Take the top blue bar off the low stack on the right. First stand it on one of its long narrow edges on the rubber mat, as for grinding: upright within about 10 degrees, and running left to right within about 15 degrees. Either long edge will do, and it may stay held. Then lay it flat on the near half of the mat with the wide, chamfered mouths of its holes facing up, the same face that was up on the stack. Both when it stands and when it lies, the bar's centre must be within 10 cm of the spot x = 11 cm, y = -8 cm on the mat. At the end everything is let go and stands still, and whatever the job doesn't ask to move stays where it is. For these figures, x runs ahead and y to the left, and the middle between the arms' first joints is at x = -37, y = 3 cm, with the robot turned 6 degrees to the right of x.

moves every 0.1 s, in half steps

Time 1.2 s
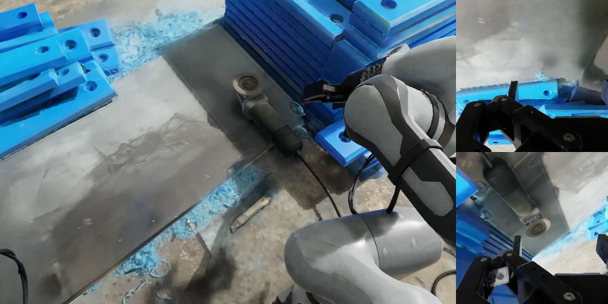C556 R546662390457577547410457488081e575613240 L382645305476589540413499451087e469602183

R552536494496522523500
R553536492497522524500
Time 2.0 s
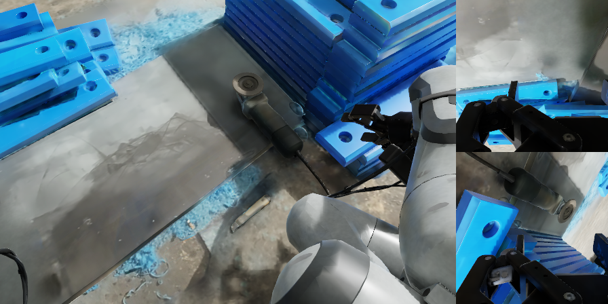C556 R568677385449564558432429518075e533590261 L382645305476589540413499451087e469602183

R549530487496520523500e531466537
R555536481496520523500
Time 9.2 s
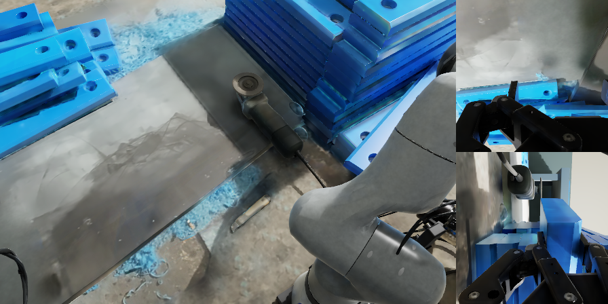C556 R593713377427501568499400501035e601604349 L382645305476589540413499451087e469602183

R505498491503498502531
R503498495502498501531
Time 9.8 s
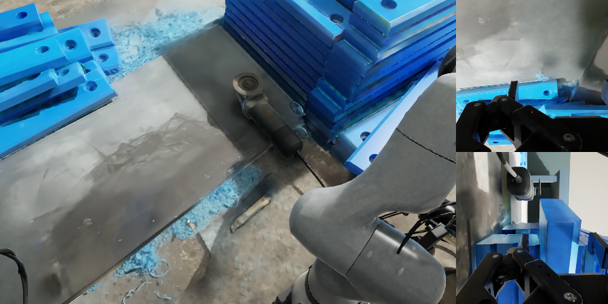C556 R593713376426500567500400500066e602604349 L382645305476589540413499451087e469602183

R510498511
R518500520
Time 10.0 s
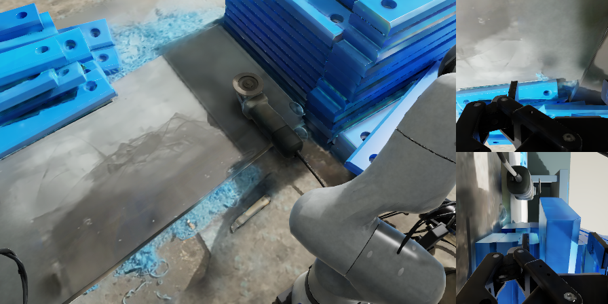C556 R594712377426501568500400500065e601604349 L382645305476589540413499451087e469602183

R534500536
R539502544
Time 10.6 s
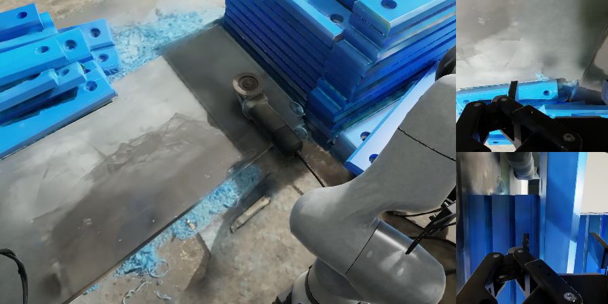C556 R607712391426501567499400501065e603608351 L382645305476589540413499451087e469602183

R544502547
R544502547
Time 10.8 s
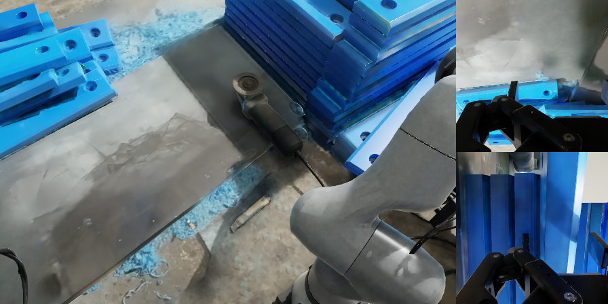C556 R611712396426501567499400501065e604610352 L382645305476589540413499451087e469602183

R546502548
R547502546
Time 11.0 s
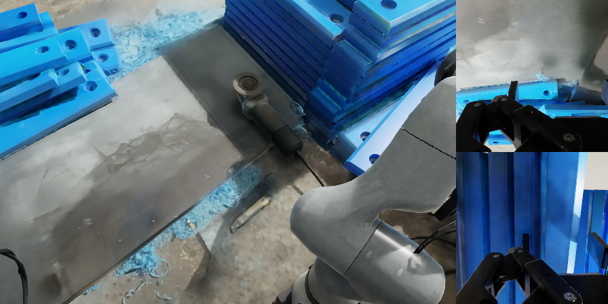C556 R616712401426501567499400501065e605612352 L382645305476589540413499451087e469602183

R547502546
R542502543
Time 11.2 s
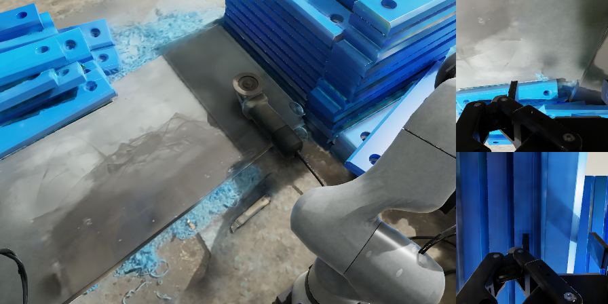C556 R621712405426501567499400501065e606614353 L382645305476589540413499451087e469602183

R528502528
R522502522
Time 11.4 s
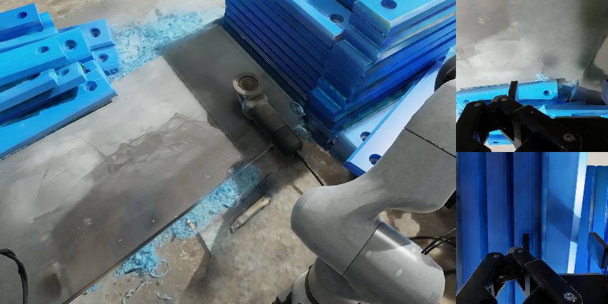C556 R623713408426501567499400501065e607615353 L382645305476589540413499451087e469602183

R522500522
R525500524
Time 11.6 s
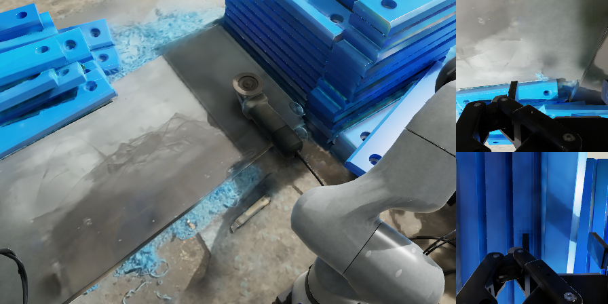C556 R625712410426501567499400501065e608616353 L382645305476589540413499451087e469602183

R518502520
R512502512
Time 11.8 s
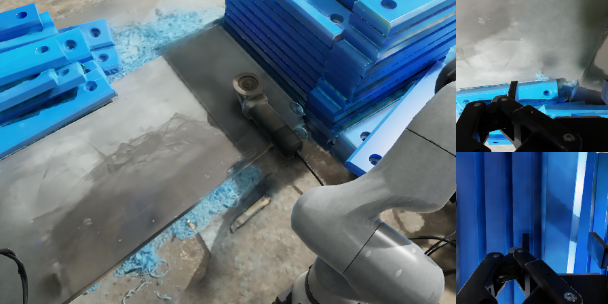C556 R627713412426501567499400501065e608617354 L382645305476589540413499451087e469602183

R511502509
R511500509
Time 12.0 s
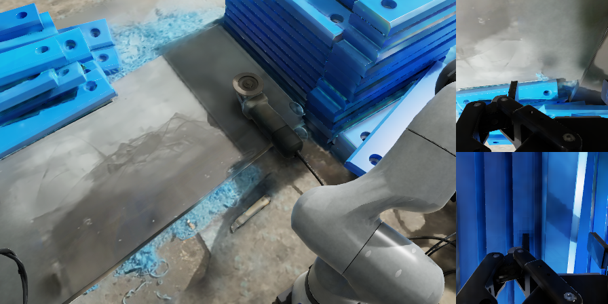C556 R628712413426501567499400501065e609618354 L382645305476589540413499451087e469602183

R512502512
R512502512
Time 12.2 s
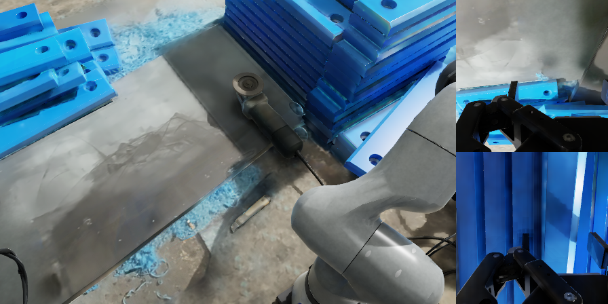C556 R629712414426501567499400501065e609618354 L382645305476589540413499451087e469602183

R512502512
R509500508
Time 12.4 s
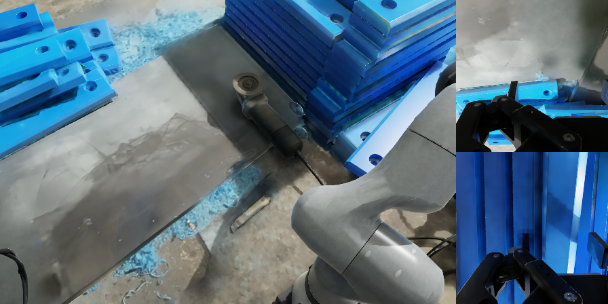C556 R630713415426501567499400501065e609619354 L382645305476589540413499451087e469602183

R504500505
hold
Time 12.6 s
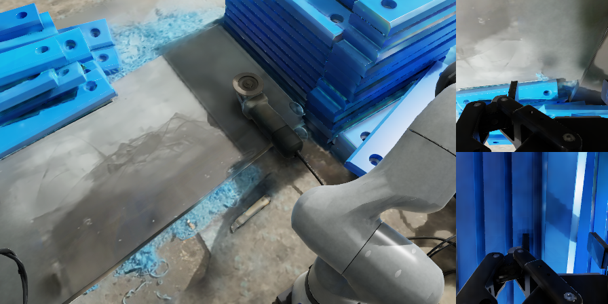C556 R630712415426501567499400501065e609619354 L382645305476589540413499451087e469602183

hold
hold
hold
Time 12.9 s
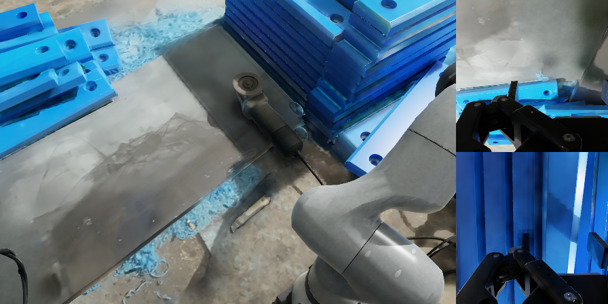C556 R630713415426500567500400500065e610620354 L382645305476589540413499451087e469602183

hold
hold
hold
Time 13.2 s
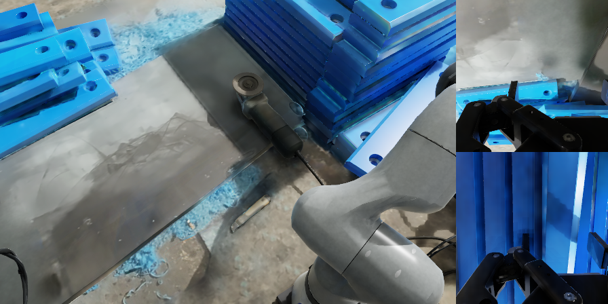C556 R630713415426500567500400500065e610620354 L382645305476589540413499451087e469602183

R500500500500500500460
R500500500500500500460
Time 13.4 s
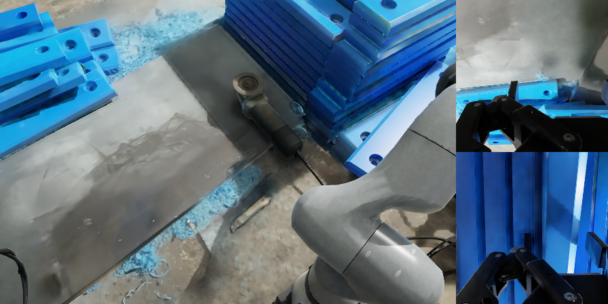C556 R630713415426500567500400500057e610620354 L382645305476589540413499451087e469602183

R500500500500500500460
R500500500500500500460
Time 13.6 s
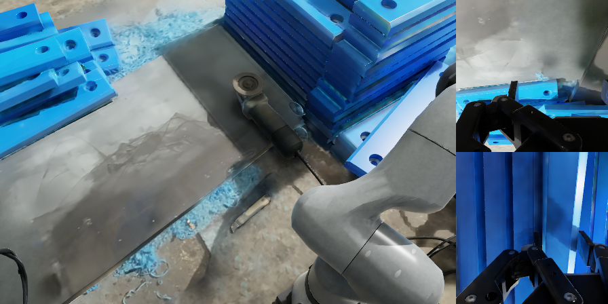C556 R630713415426500568500400500039e610620354 L382645305476589540413499451087e469602183

R500500500502500501460
R500500500500500500466
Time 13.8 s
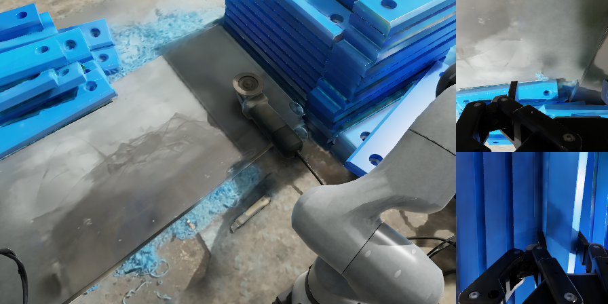C556 R630713415426500568500400500035e610620354 L382645305476589540413499451087e469602183

R500500500500500500466
R499500502500500500466
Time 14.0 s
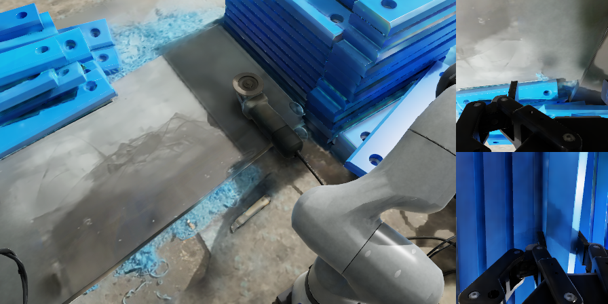C556 R630713415426500568500400500035e610620354 L382645305476589540413499451087e469602183

R500492500498500496490
R500484500492500493490
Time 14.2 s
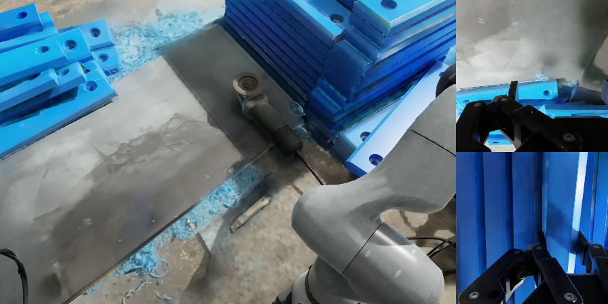C556 R630712415426502567499400501035e609619354 L382645305476589540413499451087e469602183

R501470498488500486490
R502458497484500484490
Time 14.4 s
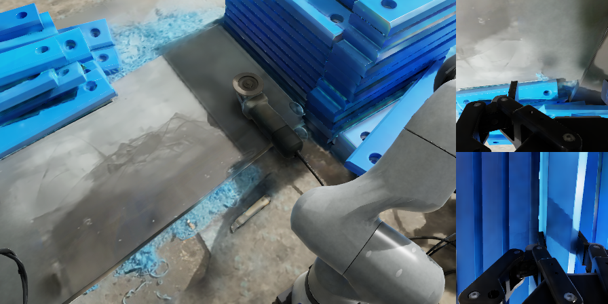C556 R630711415426510567493400507035e606614353 L382645305476589540413499451087e469602183

R503450495484500484490
R503446495488500486490
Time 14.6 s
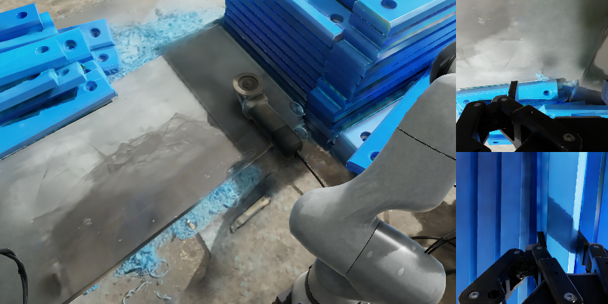C556 R631707415427520566486402513035e601608353 L382645305476589540413499451087e469602183

R500460496494500494490
R497472498
